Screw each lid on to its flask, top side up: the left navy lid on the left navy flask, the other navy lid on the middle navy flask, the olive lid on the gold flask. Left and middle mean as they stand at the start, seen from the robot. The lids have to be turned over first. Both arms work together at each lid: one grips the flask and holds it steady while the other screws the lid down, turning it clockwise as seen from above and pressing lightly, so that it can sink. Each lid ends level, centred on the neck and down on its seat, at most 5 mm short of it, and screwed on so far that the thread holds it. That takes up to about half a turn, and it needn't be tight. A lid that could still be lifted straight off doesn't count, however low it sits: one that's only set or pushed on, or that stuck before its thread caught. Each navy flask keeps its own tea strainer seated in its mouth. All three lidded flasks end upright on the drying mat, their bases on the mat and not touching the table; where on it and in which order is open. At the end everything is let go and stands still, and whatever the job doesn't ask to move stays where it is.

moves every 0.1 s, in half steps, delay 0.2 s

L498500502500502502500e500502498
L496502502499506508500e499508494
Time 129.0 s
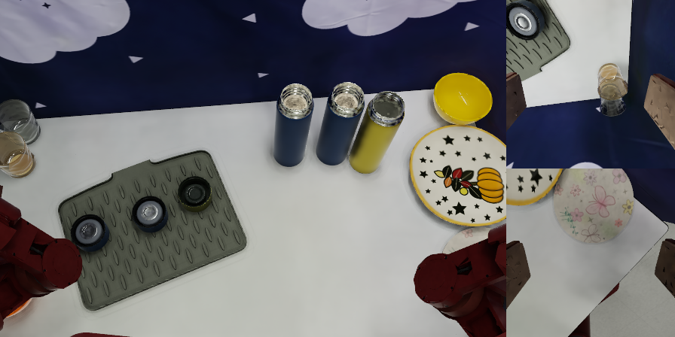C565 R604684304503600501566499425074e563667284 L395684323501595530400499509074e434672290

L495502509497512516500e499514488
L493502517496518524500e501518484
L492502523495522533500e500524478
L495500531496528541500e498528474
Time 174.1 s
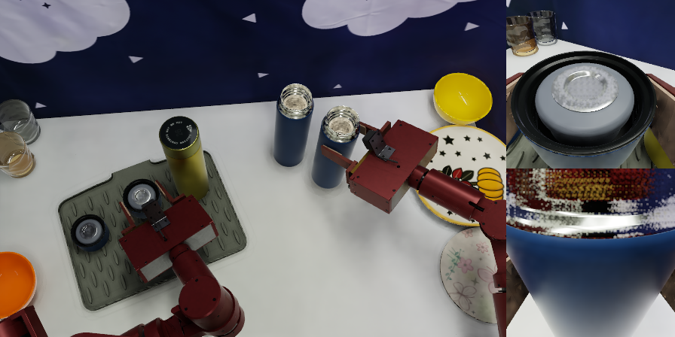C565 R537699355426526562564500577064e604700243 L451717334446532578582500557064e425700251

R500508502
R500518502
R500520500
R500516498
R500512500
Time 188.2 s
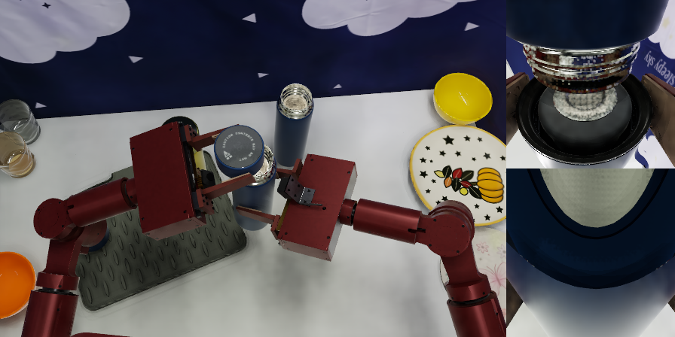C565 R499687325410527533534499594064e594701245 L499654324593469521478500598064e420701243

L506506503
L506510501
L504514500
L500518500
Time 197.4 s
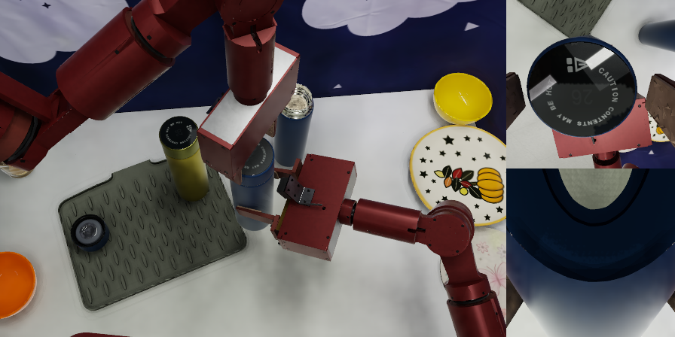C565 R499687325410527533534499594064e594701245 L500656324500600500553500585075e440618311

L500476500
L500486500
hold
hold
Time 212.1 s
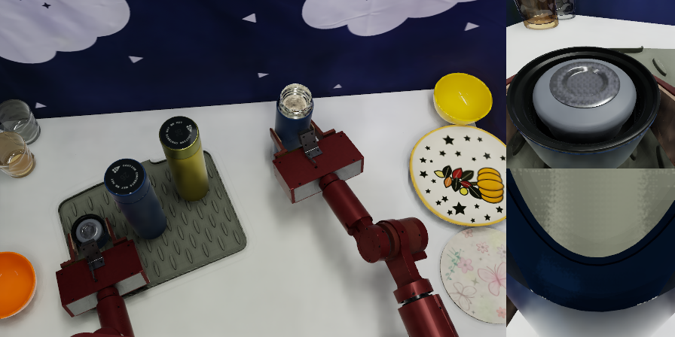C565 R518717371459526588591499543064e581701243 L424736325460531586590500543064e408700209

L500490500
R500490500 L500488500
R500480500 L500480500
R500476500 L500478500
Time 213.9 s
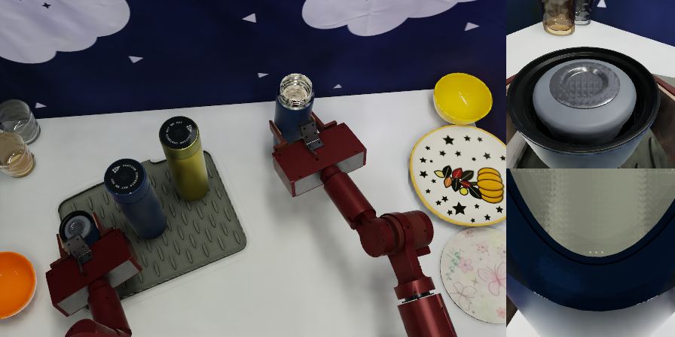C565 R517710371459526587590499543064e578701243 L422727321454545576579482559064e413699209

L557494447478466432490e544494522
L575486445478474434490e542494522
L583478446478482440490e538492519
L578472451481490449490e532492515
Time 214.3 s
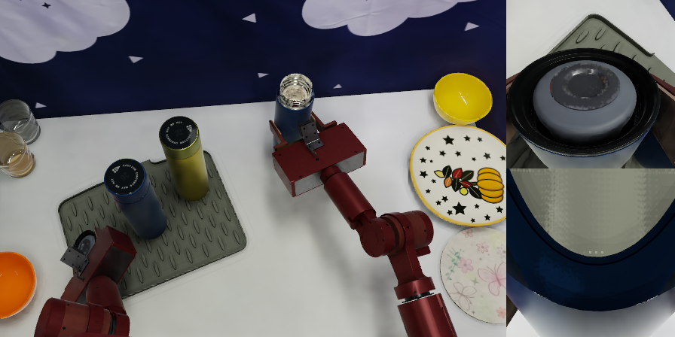C565 R517710371459526587590499543064e578701243 L431726311465573558549462578064e421698212

L563472462486496461490e523494510
L538482476492498479490e515496507
L515494491497500492490e504498502
hold
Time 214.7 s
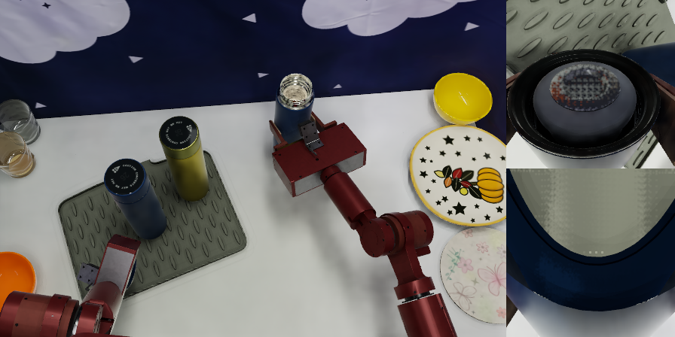C565 R517710371459526587590499543064e578701243 L445721302489588546530459586064e427697215

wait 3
L502500502e500500502
L508504501500502496490e500500502
L520508500497504492490e500500502
L530510503497506490490e501502508
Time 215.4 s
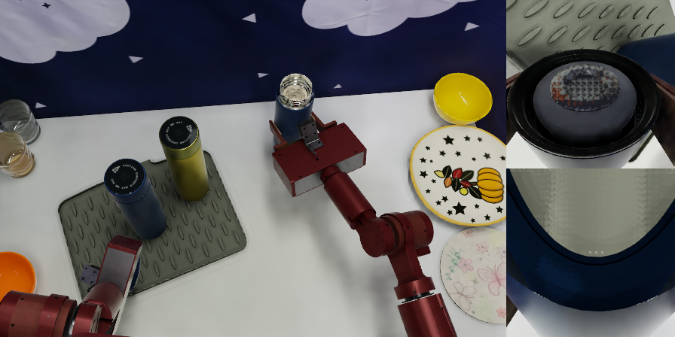C565 R517710371459526587590499543064e578701243 L447720301492589546529458586064e428697216

L539512505497506486490e499502508
L546512502494508482490e499502508
L552512501494510478490e497504510
L560512501494510474490e495504511
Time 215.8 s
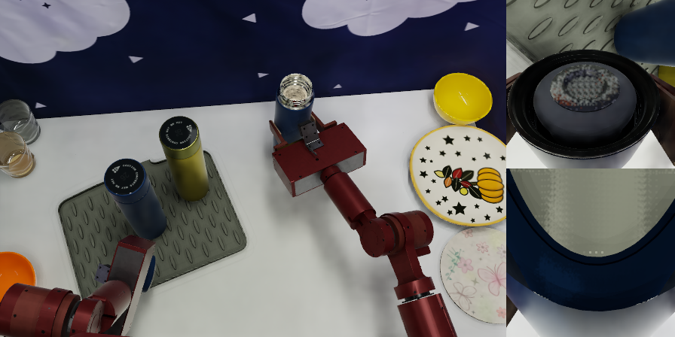C565 R517710371459526587590499543064e578701243 L454722301502590543529458586064e427697217

L566508500493510472490e495504512
L570504498491510469490e495504514
L572498495491510467490e495504514
L574490495491508465490e495504514
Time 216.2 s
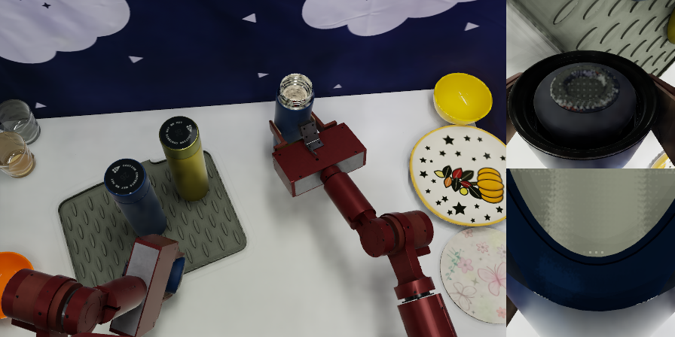C565 R517710371459526587590499543064e578701243 L470724301527589536527457586064e426698220

L572484497488508461490e495504516
L570474498488508459490e496504518
L566464498488506459490e494504519
L562454498488504457490e494504519
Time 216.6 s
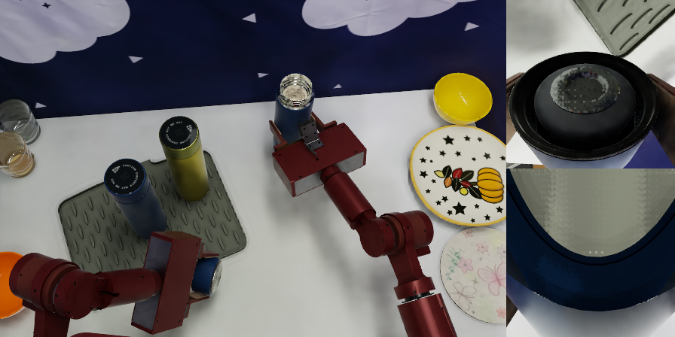C565 R517710371459526587590499543064e578701243 L484722300550582528521457588064e425698222

L556444503488504455490e493504517
L549438506486502453490e494504519
L539430510486500453490e493504517
L527422514486500453490e494502519
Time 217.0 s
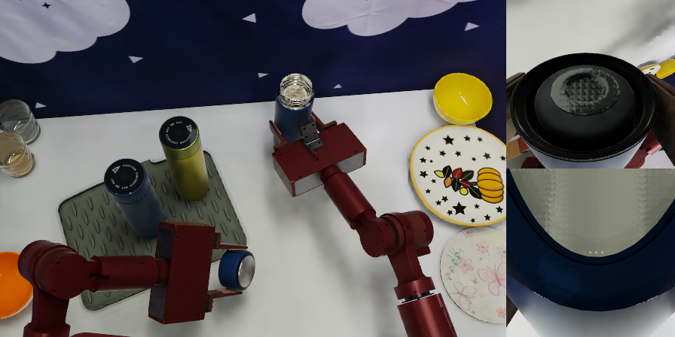C565 R517710371459526587590499543064e578701243 L497711300576563519510461592064e424699226

L518418518486498453490e493502517
L508414521488498453490e493502517
L496414526488498455490e493502517
L487416529486496457490e493502517
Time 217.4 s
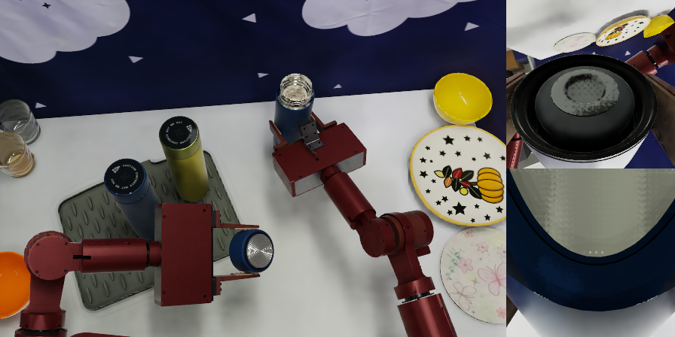C565 R517710371459526587590499543064e578701243 L502691304595530514495471596064e423700230

L479418530488496459490e493502515
L473422531488496461490e495502514
L469428531489496463490e495502512
L465434529491496465490e495502512
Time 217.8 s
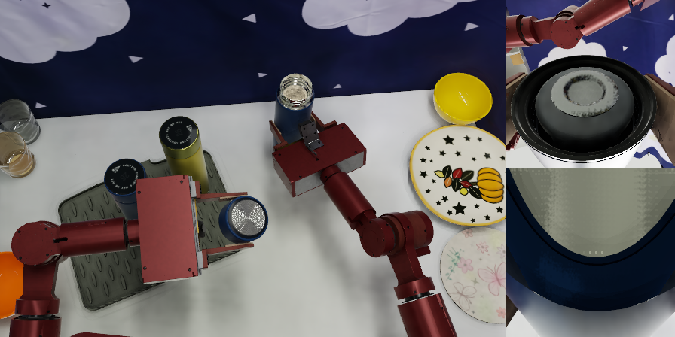C565 R517710371459526587590499543064e578701243 L499676310599503515486482597064e421700233

L462442528491496469490e495500511
L464452525491498473490e497500510
L468460523494498478490e497500510
L474468518496498482490e497500506
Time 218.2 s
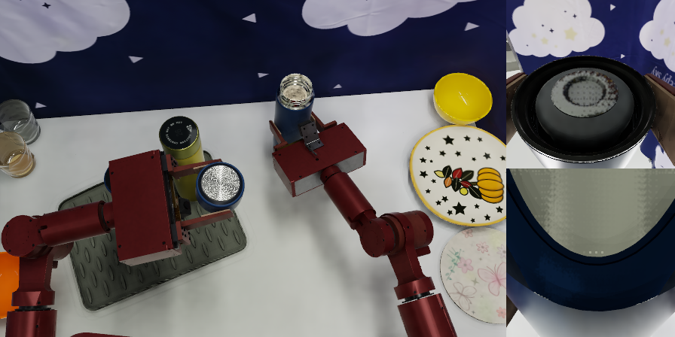C565 R517710371459526587590499543064e578701243 L490661317596478518480495598064e420701236

L479478512497498488490e498500504
L489488507497498494490e500500502
L496496502e500500500
hold
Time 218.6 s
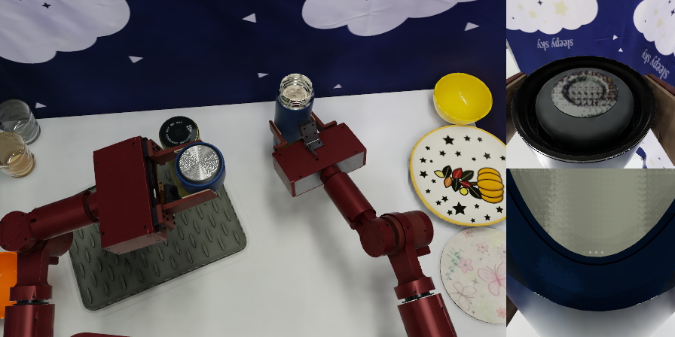C565 R517710371459526587590499543064e578701243 L486656320593469521478499598064e420701237

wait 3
R497492494e502500498
R490472479500492502490e514504495
R478452456502484504490e529506489
R466438431502478504490e541506486
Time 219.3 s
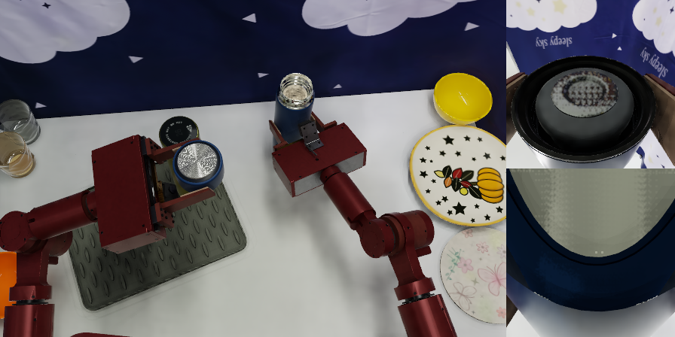C565 R517708369458526587590500544064e579701242 L486656320593469521478500598064e420701237

R455432404500470502490e547506484
R451436382500466500490e551506481
R450450372500466498490e551504481
R456462373500468496490e545502482
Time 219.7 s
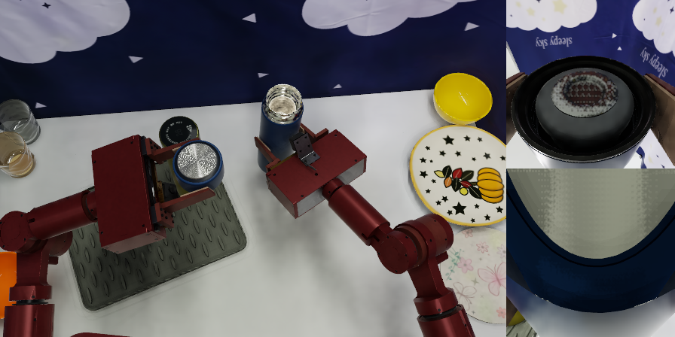C565 R509694352442524578580501560064e587703240 L485656320593469521478500598064e420701237

R468476394500474496490e533500485
R482488435498484498490e519500492
R494496476e508500499
R500500496
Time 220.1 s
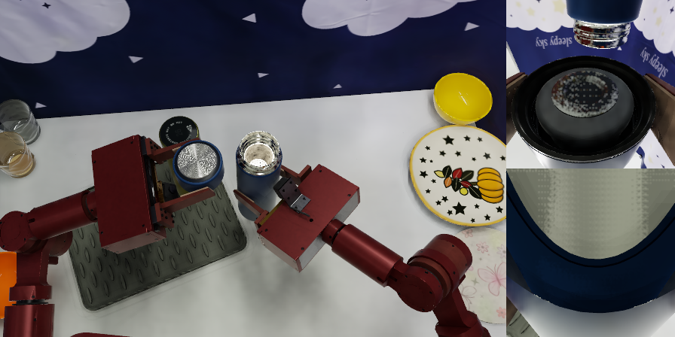C565 R500687327426526562564499577064e596703236 L485656320593469521478500598064e420701237

hold
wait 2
L506494501
L512486503
L516484505
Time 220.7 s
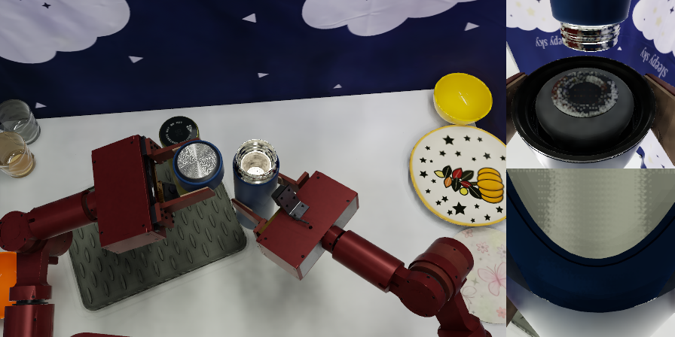C565 R500687326426526562564500577064e596703236 L485656320593469521478500598064e420701237

L519486506e487504513
L523492506e483506514
L525498506
L525498506
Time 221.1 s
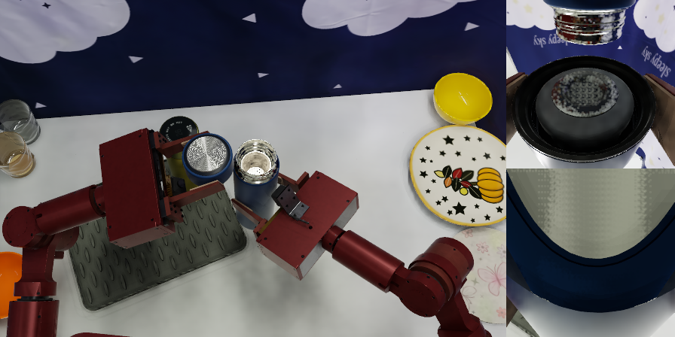C565 R500687326426526562564500577064e596703236 L489653321593469521478500597064e420701239

L527498506
L527500508e493502513
L527500506e487504513
L525500506
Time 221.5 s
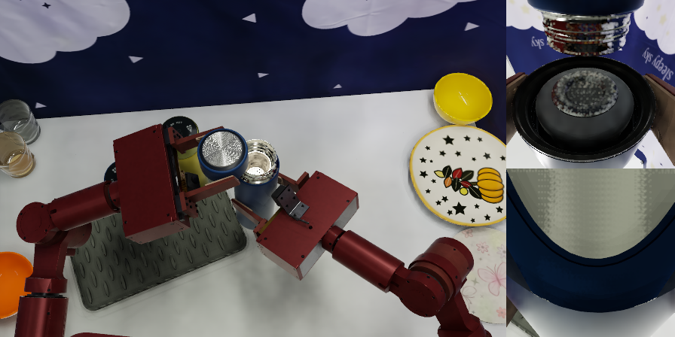C565 R500687326426526562564500577064e596703236 L495652322593469521478500598064e421700241

L525500508
L527500506
L527500506e493502515
L514500505e481506514
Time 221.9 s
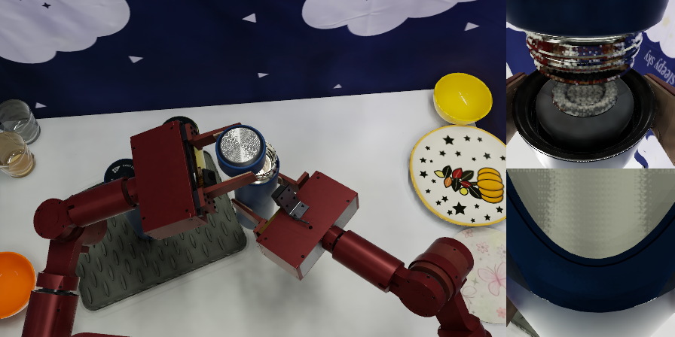C565 R500687326426526562564500577064e596703236 L501652324593469521478500597064e420701243

L508506503
L510510503
L506514501
L502516500
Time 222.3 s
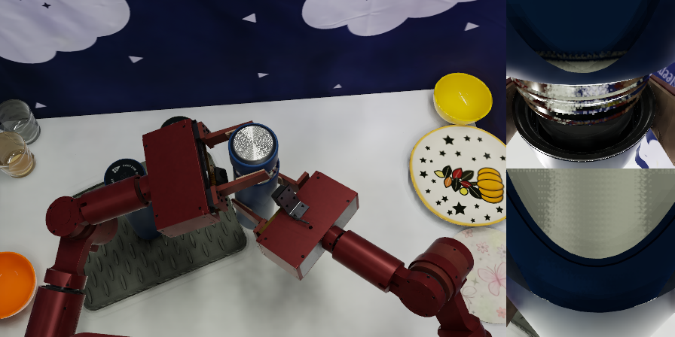C565 R500687326426526562564500577064e596703236 L503653325593469521478500597064e420701244

L500510500e480506504
L500510500e476506506
L500516500
L500510500
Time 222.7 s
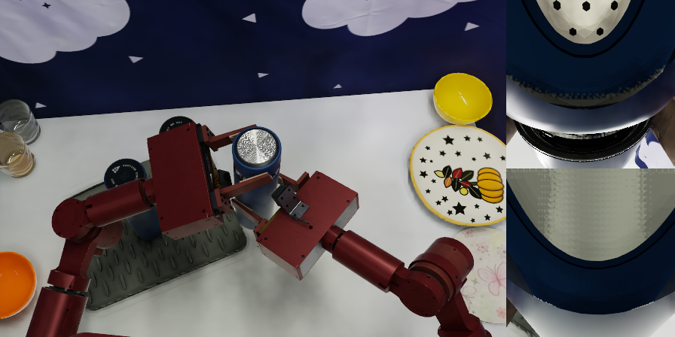C565 R500687326426526562564500577064e597703236 L504656325593469521478500598064e418701244

L500508500
L500510500
L500506500
L500502500500500500514e486504505
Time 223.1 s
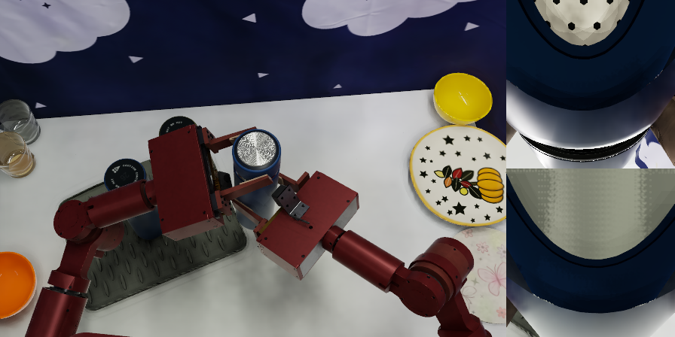C565 R500687326426526562564500577064e597703236 L504657325593469521478500598064e417702244

L500502500500500500510e486504505
L500502500500500500505
hold
hold
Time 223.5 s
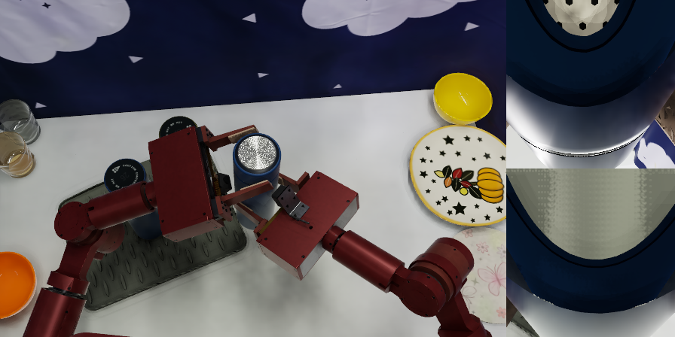C565 R500687326426527562564500577064e597703236 L504658325593469521478500598076e415702245

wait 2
L500502500497500512500
L500502500494500525500
L500502500495500533500
L500504502495500537500
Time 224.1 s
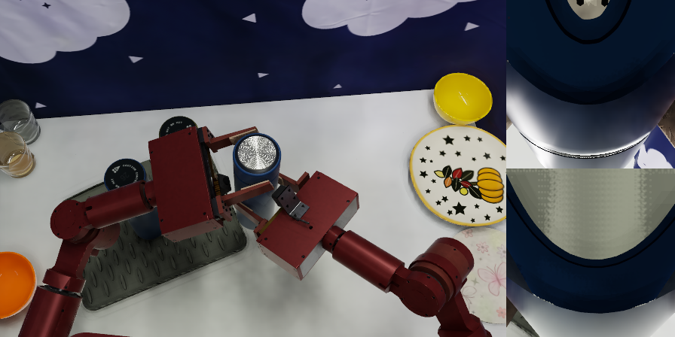C565 R500687326426527562564500577064e597703236 L504659324594475521478502598075e413702247

L500504502495500539500
L500502502493500539500
L498502502495500539500
L498502502495500537500
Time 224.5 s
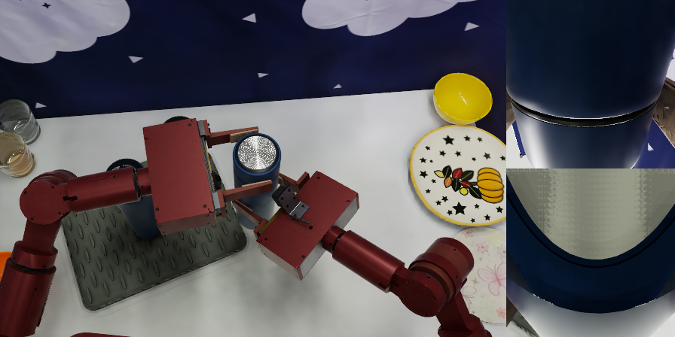C565 R500687326426527562564500577064e597703236 L505659325597507522478502598075e406700262

L498500502495500537500
L498500502495500537500
L498500502493500537500
L498498502493500537500
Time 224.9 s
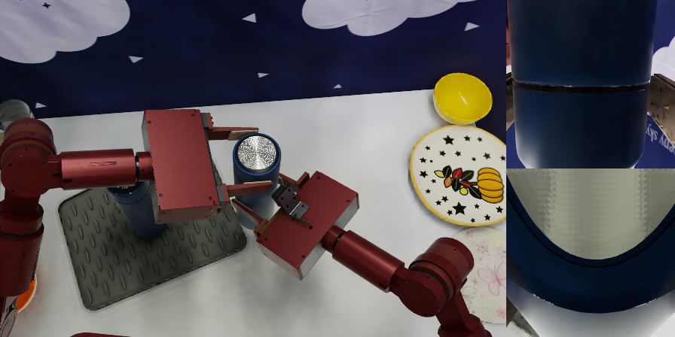C565 R500687326426527562564500577064e597703236 L504661325591536520478501597075e408692279

L498498502495500537500
L498498500493500537500
L498498500493500537500
L498498500493502537500
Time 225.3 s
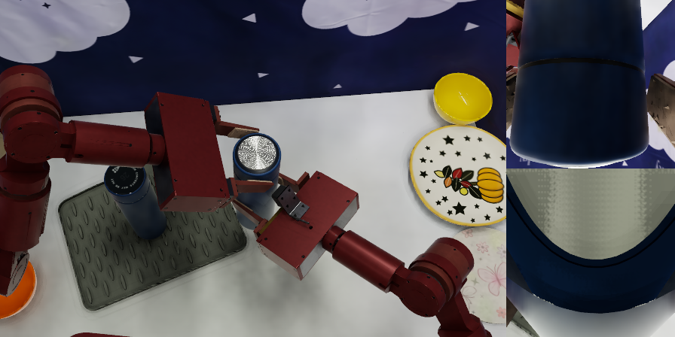C565 R500687326426527562564500577064e597703236 L503661325577561518477501597075e415678295

L498498500491500535500
L498496500493496535500
L498494500491488531500
L498492500488480525500
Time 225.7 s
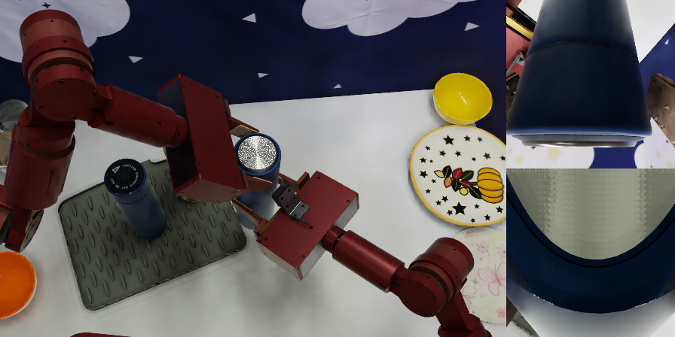C565 R500687326426527562564500577064e597703236 L503661325557581513476501597075e423663304

L498490500486476523500
L498490500486476523500e530438517
L498490498488476525500e526436516
L496490500488474525500
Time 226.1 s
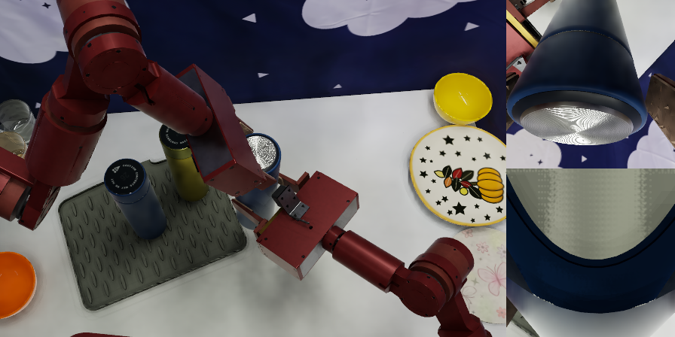C565 R500687326426527562564500577064e597703236 L502660325539591513458505591075e432650308

L498490500486474523500
L498490498486476523500
L498490498488476523500
L498490498488474523500e526436498
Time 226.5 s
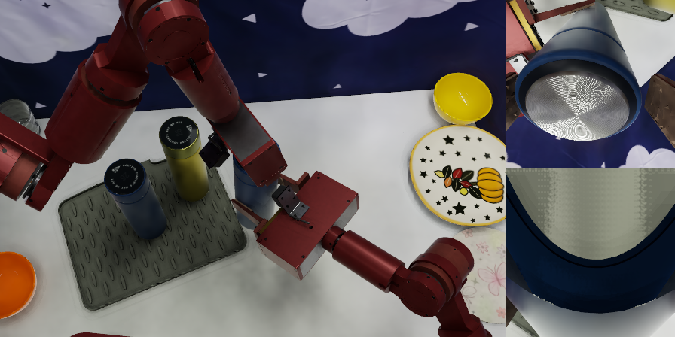C565 R500687326426527562564500577064e597703236 L502659324521597508442505582075e438639309

L498490498488476521500e522436498
L498490500490482519500
L500496500495490511500
hold
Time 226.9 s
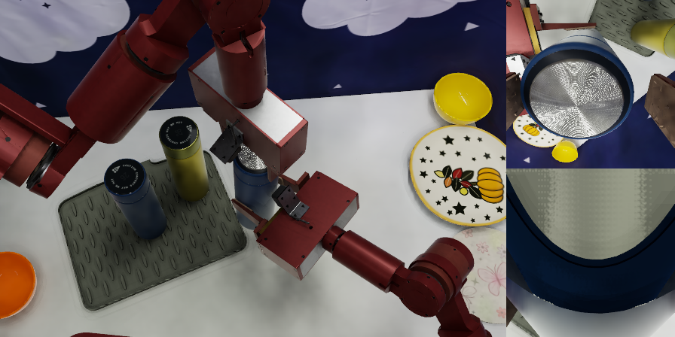C565 R500687326426527562564500577064e597703236 L501657324503600501428502569075e444628308

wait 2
L502506500
L502510500
L502508500
L502508500
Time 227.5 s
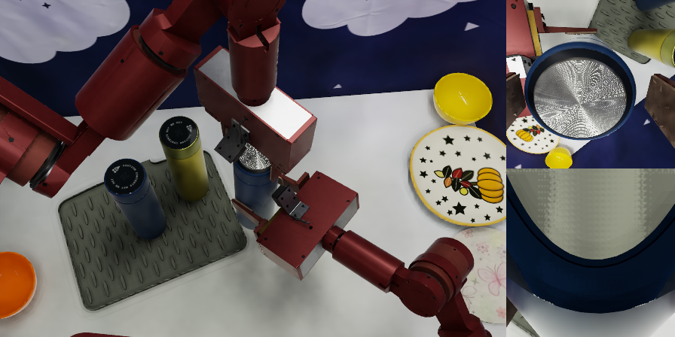C565 R500687326426527562564500577064e597703236 L501657324500600500426500567075e446626307

L502510500
L502510502e491496507
L502508502e489492509
L500502500500500500460
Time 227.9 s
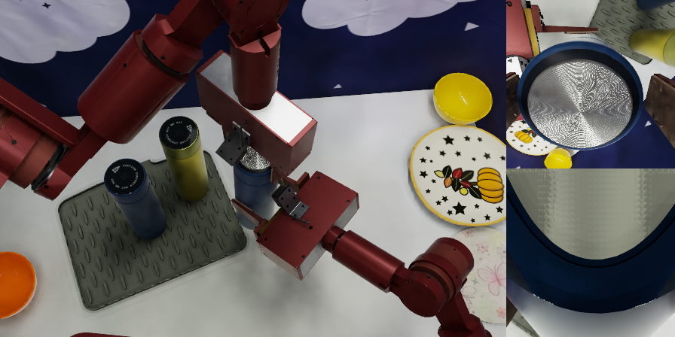C565 R500687326426527562564500577064e597703236 L502659324500600500426500567075e446627307

L500500500500500500460
L500500500500500500460
L500500500500500500460
L500500500500500500460
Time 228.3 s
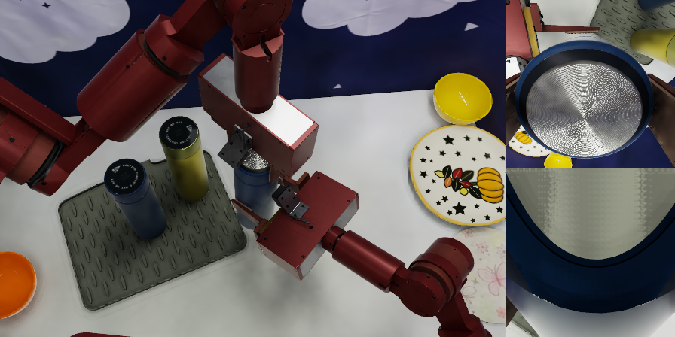C565 R500687326426527562564500577064e597703236 L502660324500600500426500567064e445626308

hold
L500502500
L500502500500540500490
L500500500500580500490
L500500500500588500490
L500502500500586500490
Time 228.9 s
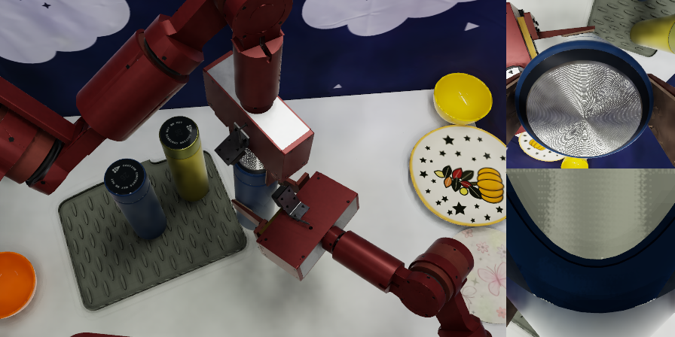C565 R500687326426527562564500577064e597703236 L502660324500600500451500587064e444625308

L500502500500586500490
L500500500500586500490
L500500500500586500490e487482511
L500502500500588500490e487482509
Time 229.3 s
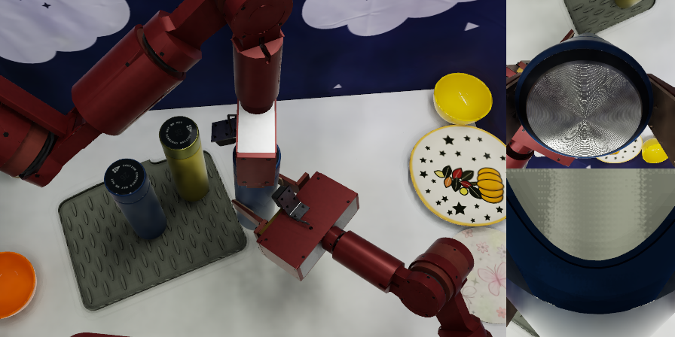C565 R500687326426527562564500577064e597703236 L502661324500600500509500600064e442624309

L500488500500548500490
L502476500500510500490
L500484500
L500496500
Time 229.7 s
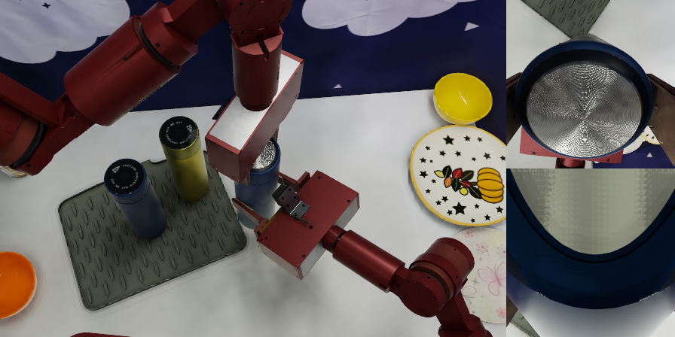C565 R500686326426526562564500577064e597703236 L502659324500600500551500586064e441620311

hold
hold
L500500498500504500514
L500500498500504500510
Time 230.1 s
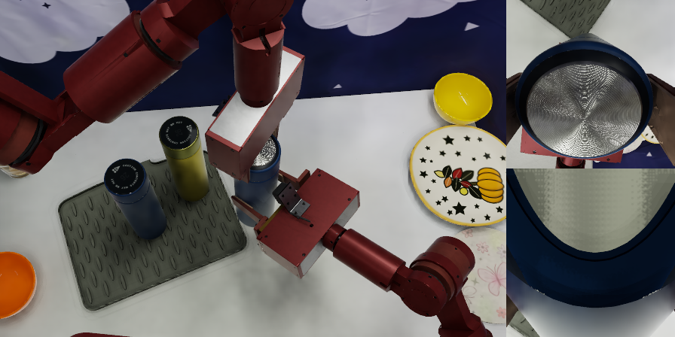C565 R500685327426525562564500577064e596703236 L502658324500600500551500586064e441619311

L500500500500500500505
hold
hold
hold
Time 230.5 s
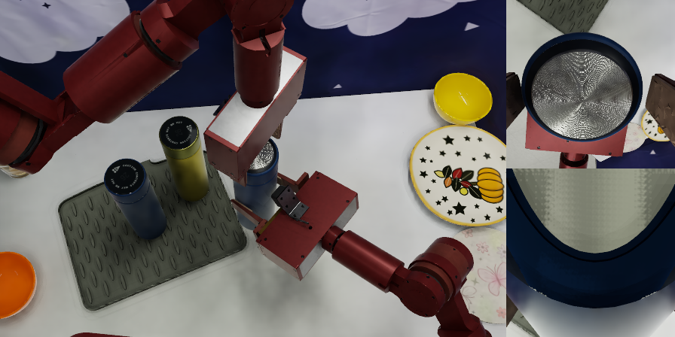C565 R500687326426527562564500577064e597703236 L502658324500600500554500584076e441619311

L500490500
L500480500
L500474500
L500472500
L500474500
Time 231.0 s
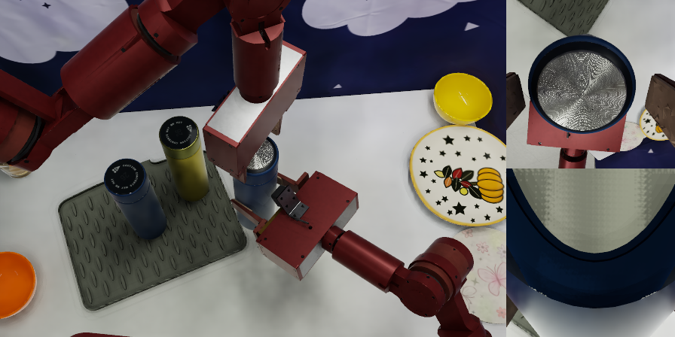C565 R500687326426527562564500577064e597703236 L502654324500600500553500585075e441616310

L500476500
L500488500
hold
hold
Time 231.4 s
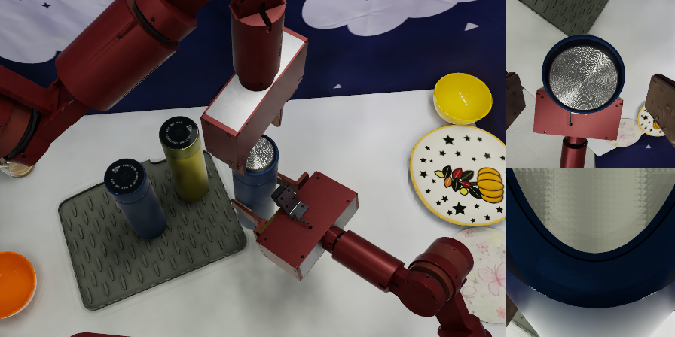C565 R500687326426527562564500577064e596703236 L502650324500600500553500585075e442613310

hold
R486512503e490502499
R453546508498502502490e476504498
R418584507e462506497
R403606497e453504496
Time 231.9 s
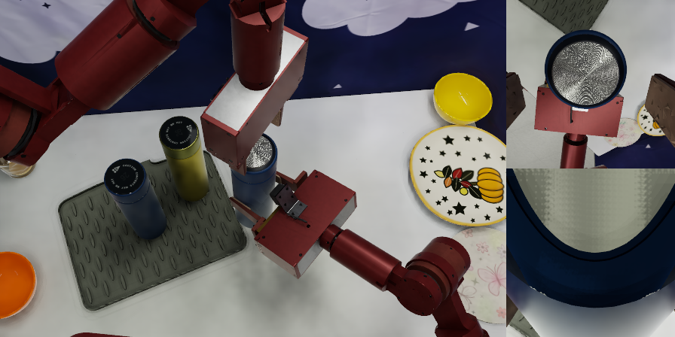C565 R495691327426526562565501576064e594703236 L502650324500600500553500585075e442613310

R412596486502498498490e457504496
R442564485e472502499
R477524494e488500501
R496502498
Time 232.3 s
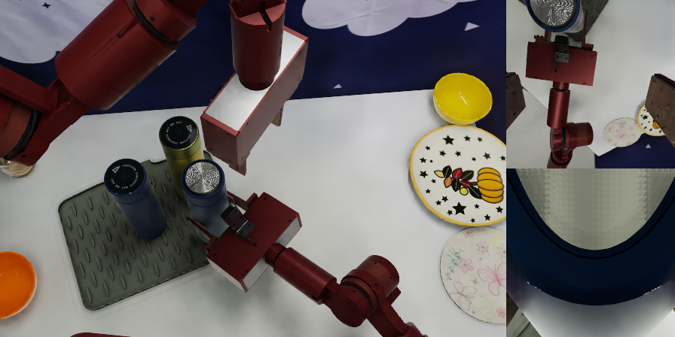C565 R478711325426527562564500577064e587704235 L502650324500600500553500585075e442613310

hold
hold
hold
hold
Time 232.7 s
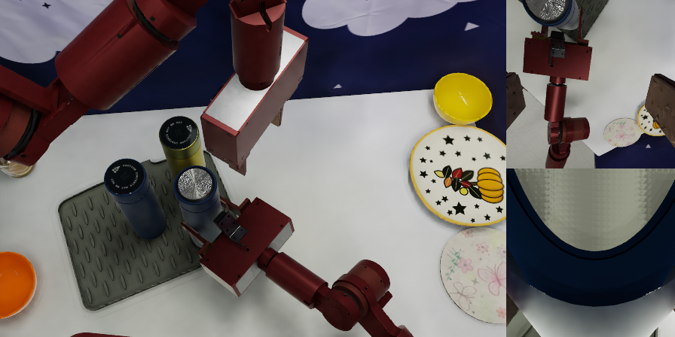C565 R478711325426526562564500577064e586704235 L502650324500600500553500585075e442613310

R500508500
R500516500
R500518500
R500520500
R500516500
R500512500
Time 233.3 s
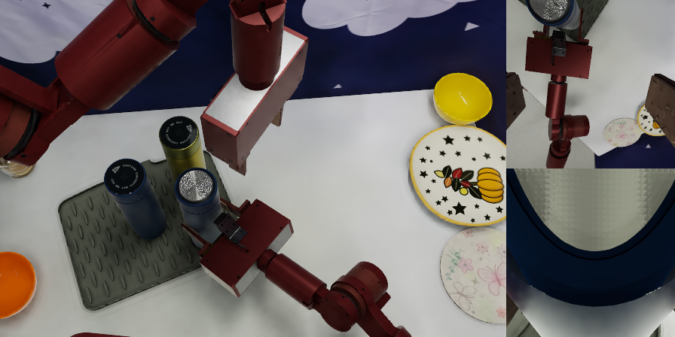C565 R478714326426526562564500577064e587704235 L502650324500600500553500585075e442613310

R500510500
R500508500
R500504500500500498514
R500500500500500498510
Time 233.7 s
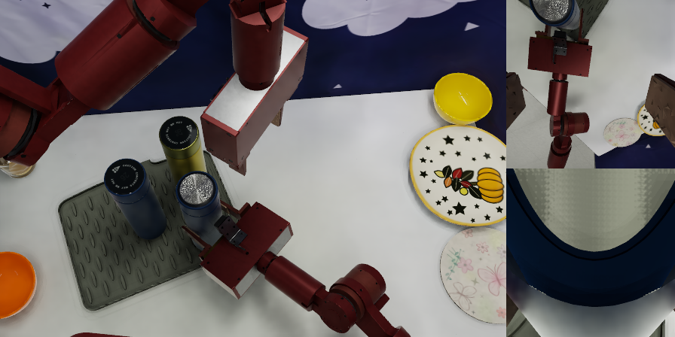C565 R477716325426526562564500577064e587704236 L502650324500600500553500585075e442613310

R500502500500500500505
hold
hold
hold
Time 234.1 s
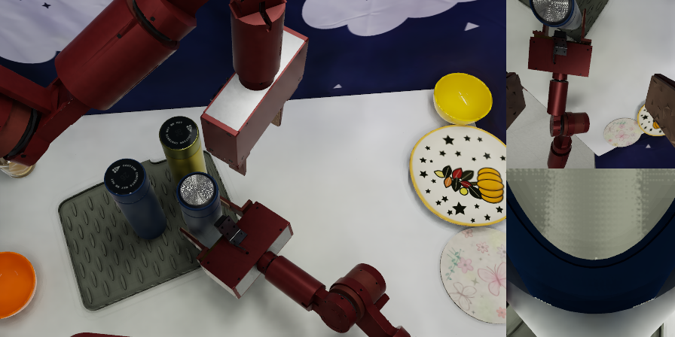C565 R478716326426526562564499577076e588704235 L502650324500600500553500585075e442613310

R506496495
R511490491
R515490487
R517488484
R517486486
